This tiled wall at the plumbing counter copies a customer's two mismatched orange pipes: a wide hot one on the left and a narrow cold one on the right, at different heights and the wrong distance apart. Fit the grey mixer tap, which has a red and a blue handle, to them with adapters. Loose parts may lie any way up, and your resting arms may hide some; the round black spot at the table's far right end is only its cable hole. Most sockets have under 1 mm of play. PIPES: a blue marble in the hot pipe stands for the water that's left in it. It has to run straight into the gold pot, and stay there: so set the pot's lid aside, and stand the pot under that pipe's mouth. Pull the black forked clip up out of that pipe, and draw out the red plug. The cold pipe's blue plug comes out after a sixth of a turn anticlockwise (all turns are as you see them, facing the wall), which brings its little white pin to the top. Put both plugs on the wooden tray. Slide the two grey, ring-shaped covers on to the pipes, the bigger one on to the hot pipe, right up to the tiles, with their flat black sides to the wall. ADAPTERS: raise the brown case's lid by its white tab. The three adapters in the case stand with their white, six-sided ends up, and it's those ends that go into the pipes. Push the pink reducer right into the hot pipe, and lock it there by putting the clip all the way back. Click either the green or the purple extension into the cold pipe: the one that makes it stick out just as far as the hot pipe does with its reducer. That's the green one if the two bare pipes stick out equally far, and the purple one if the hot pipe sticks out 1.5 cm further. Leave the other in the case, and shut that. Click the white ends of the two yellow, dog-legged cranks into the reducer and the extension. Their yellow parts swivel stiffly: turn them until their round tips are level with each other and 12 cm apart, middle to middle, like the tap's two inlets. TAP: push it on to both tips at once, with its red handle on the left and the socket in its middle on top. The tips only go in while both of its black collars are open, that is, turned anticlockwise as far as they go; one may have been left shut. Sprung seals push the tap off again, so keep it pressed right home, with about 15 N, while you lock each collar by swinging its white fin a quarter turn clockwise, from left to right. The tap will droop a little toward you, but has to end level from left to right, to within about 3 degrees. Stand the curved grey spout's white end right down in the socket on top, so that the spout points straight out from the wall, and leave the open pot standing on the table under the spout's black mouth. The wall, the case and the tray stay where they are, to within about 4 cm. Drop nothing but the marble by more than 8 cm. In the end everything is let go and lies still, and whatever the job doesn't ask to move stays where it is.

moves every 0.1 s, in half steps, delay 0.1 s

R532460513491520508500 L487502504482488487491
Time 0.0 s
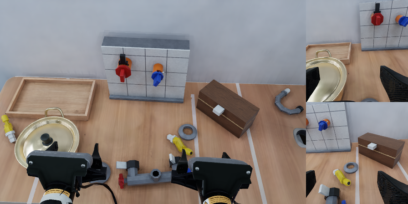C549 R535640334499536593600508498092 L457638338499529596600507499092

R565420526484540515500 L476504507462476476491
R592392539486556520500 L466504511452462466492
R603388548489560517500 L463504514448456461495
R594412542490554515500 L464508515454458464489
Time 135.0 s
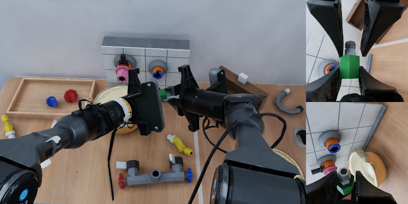C549 R516634371447552567522584451028 L505634373556542571518578440027

R612482517506502463493 L493510504465456484490
R635492544506502449495 L486510508452438477490
R644502555505502445500 L480506511447430471490
R649512552499502448500 L484506504451440473490
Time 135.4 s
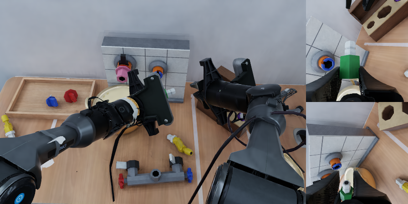C549 R536631375461560570540579454021 L505635374542553574542560432027

R604512535499502465500 L487502504466450477490
R609514531495504466500 L487502507471444476490
R621516538490506467492 L489502506465436473490
R647520550486510466492 L489502503461430469490
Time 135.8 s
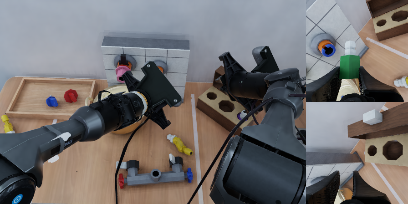C549 R554632381474568568555569452017 L505634375528562573569540440027

R644524569488516476483 L487508498456428467490
R633524588489520486486 L487512496454424467490
R587518563493516493500 L489514497452424468490
R548512532497510497500 L489514497454424470490
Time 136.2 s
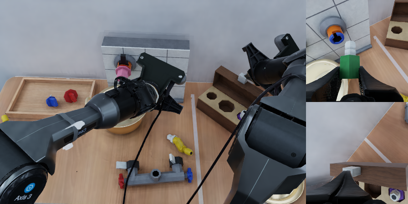C549 R574635393487575565557559443000 L505634377512574566593514467027

R521506510 L491512514465442478490
R517502506 L494508531475460486490
R514500506 L493506527486480494490
R514502506 L489504514492488497490
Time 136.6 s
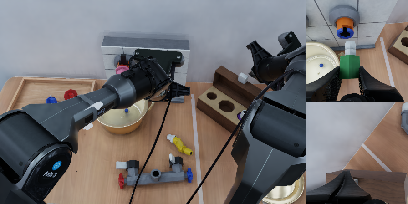C549 R576636393488575565556559442000 L506635381506583556600500490027

R511502503 L487502501494494500490
R507502501 L490502498496496501490
R504500501 L489502500
L489502500
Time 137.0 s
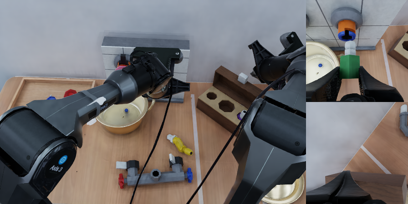C549 R577636394488575565556559442000 L506635381505583555600499492027

L490502498
L494500497
hold
hold
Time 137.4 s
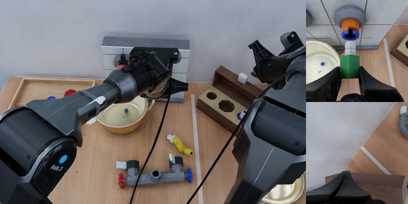C549 R577636394489575565556559442000 L505635381504584554600500493027

hold
hold
L503498506500500503490
L506498509500500506490
L503500514501500507490
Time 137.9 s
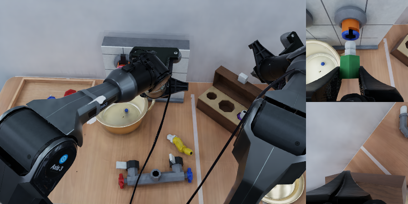C549 R577636394489575565556559442000 L505635382503584554600500493027

L498502518501500507490
L496502516501500507490
L500502517
L501502521501500501490
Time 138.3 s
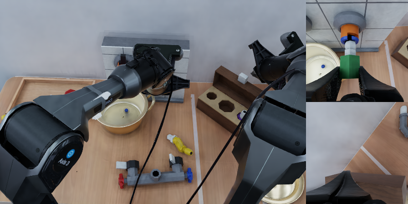C549 R577636394489575565556559442000 L505635384501584554600502494027

L501502518
L500498520
L501498521
L503498525
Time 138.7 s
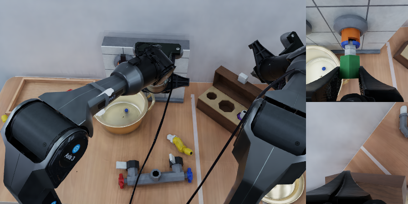C549 R577636394489575565556559442000 L505636386500585553600503494027

L503498528501500501490
L503494528503500500490
L501490527506502500490
L501488521507502499490
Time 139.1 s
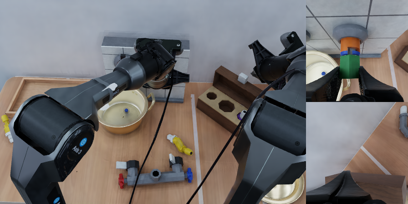C549 R577636394489575565556559442000 L505636390500585553600504494027

L503484523509500497490
L503478528511500494490
L502474534514500494490
L504468538517502495490
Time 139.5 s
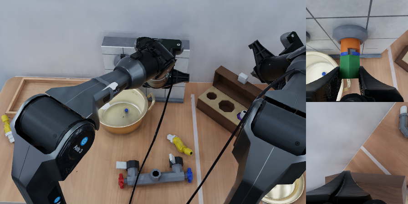C549 R577636394489575565556559442000 L505636390500585553600504494027

L504468538517502495490
L502470537516500493490
L502470537516500493490
L504470538517502495490
L504470538517502495490
L504470538516502493490
L502470537517502495490
L502470537517500495490
R500516511 L503478528511500494490
R498530524 L501488518507500496490
R491536525 L498496510503498497490
R480534520503500500500 L496504501499498499490
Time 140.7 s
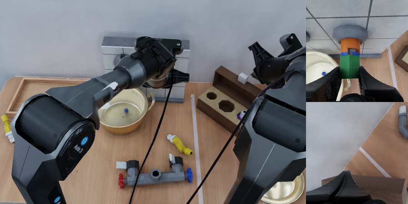C549 R578640396490576565556558441000 L505636390500585553600504494027

R465516495 L497502503499498499517
R454506470 L497502503499498499517
R445498456 L497502503501498499513
R441494451
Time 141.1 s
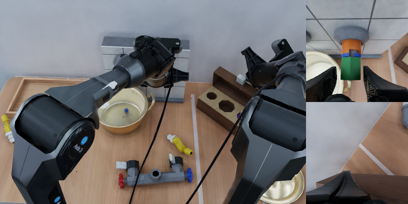C549 R572642393490575565555559441000 L505636390500585553600503495042

R440502450 L499490490
R441510451 L499474482
R444520451 L497462475
R447526454500498503500 L497452469
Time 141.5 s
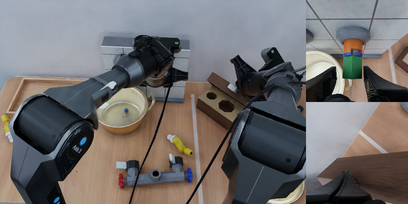C549 R564644385490575566556559441000 L504634389499585552600504496042

R454532459 L502462476
R461534466 L504476484
R471524476 L506488492
R479522481 L507492493
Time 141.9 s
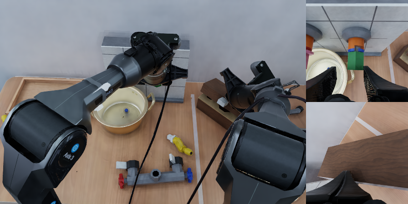C549 R558649380489575565555559441000 L503630387499585552600504496042

R483520486 L507492493
R485522487 L506492494
R487514490 L503494497
R489512491
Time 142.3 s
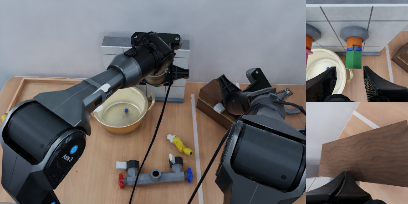C549 R556652379489575566555559441000 L504629386500585553600503495042

R489514491
R487518490
R487520490
R489522489
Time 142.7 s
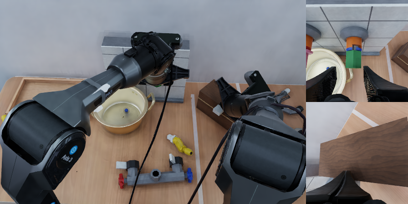C549 R556653378490574567556560442000 L504629386500585553600503495042

R487520487
R487520487
R489520486494498503500
R489520486494496503500
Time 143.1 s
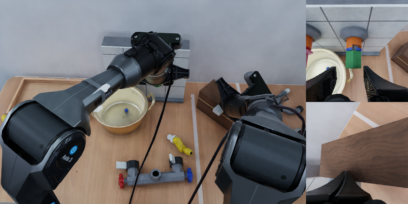C549 R555653379490573568556560443000 L504629386500585553600503495042

R489520486494498503500
R489520486494498503500
R489520486494498503500
R489520486494498503500
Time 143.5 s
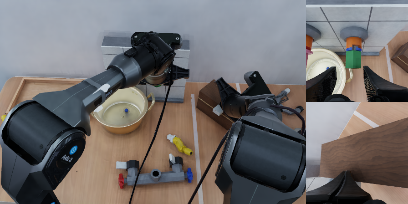C549 R555653379491573568556560443000 L504629386500585553600503495042

R490500482494498503500 L453490487501480496500
R489480477494498503500 L406482472506462489500
R482470459490486498500 L369480463509448486500
R475460446489474491500 L350480467511442489500
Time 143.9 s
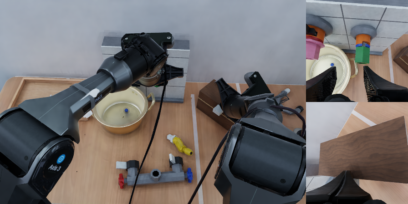C549 R555652376490575565556558442000 L494626382497584554599498510042

R462478447486456480514 L350482470516444493500
R454496456482442473511 L350482470518446496500
R447510463481432469507 L348484470520448500500
R442514464479426467500 L348484470521450502500
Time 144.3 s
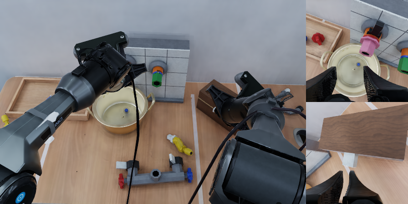C549 R549651368482583553578545456011 L470621376482579559591491539042

R441518465479424467500 L349484469521452504500
R442520467478424469500 L352482469523452506500
R444522468478424469500 L350480467521450510500
R445524467476424470500 L352478466520448512500
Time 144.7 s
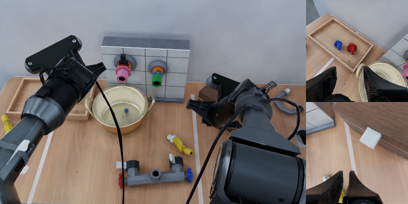C549 R540654365479592534596525490011 L445618370463571560577487563042

R449526468476424470509 L352476463517446514500
R452526468473426470509 L353474459517444517500
R456524470473426470511 L401484474511462511500
R462522470472426469507 L449494485506482509500
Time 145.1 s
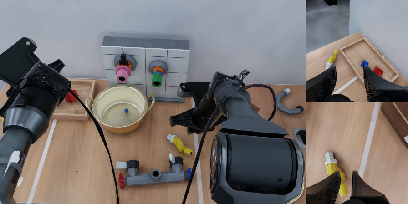C549 R530658362485598513595510530022 L423613364442563552556485581042

R469522471472426469515 L480502494501494504500
R472520471472428466513 L489504497
R485512479480452477506 L492504500
R496504487489476489500 L492504500
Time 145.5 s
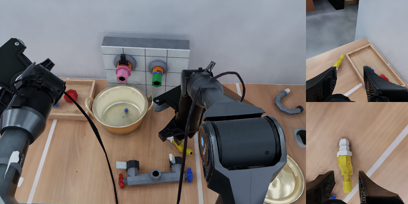C549 R524661359500600497577502564037 L421613364440562551555485582042

R504498496496494496500 L494504500
R504496499 L497502500
R504496499
R501496499
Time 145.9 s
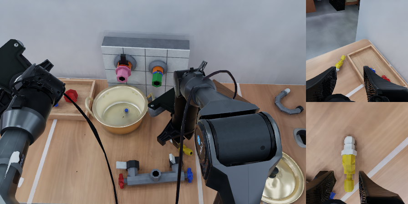C549 R524661359502600496575502566037 L421613364439561551555485583042

hold
hold
hold
hold
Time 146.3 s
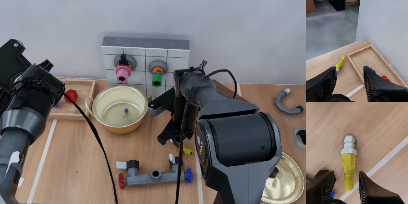C549 R524661359502600495575502566037 L421613364439561551555485583042

R503526500500500497500
R504550499499500496500
R503546497
R501542499
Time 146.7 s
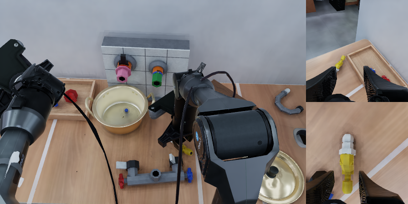C549 R525666359504600493575502566037 L421613364439561551555485583042

R501540499
R501530499
R500518497
R499508499501500499463
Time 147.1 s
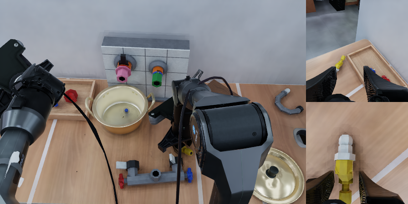C549 R525670359504600493575501566037 L421613364439561551555485583042

R499506499501500499463
R500506497501500499478
R500506497501502501481
R500506497501502501481
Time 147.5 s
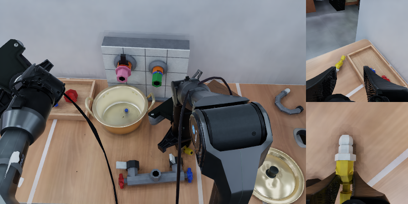C549 R525670359505600494575501566019 L421613364439561551555485583042

R500506497501500501481
R499506499
R497506497
R497506497
R499506499
R500488497
R499470496
R499456496
R499442499
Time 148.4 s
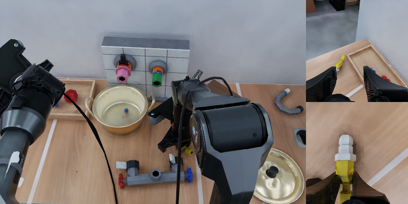C549 R525668358505600494575501566019 L421613364439561551555485583042

R497454503
R497470503
R496482501
R496484501
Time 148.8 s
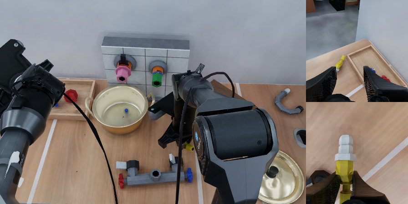C549 R525664358505600493575501566019 L421613364439561551555485583042

R497484503
R497488503
R499494501
hold
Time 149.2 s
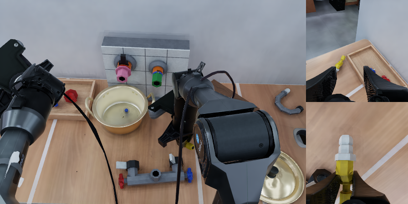C549 R525662359504600495575500566019 L421613364439561551555485583042

hold
hold
R463478511515520510490
R428454521532538519490
R396444532541554533490
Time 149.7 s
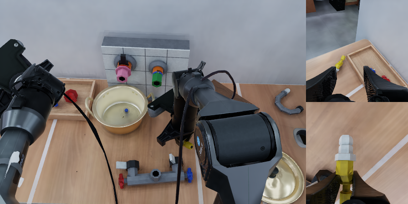C549 R521658359501600501580499560019 L421613364439561551555485583042

R385446537542558540490
R381450536535558547490
R381448536529556553490
R384446533523556558490
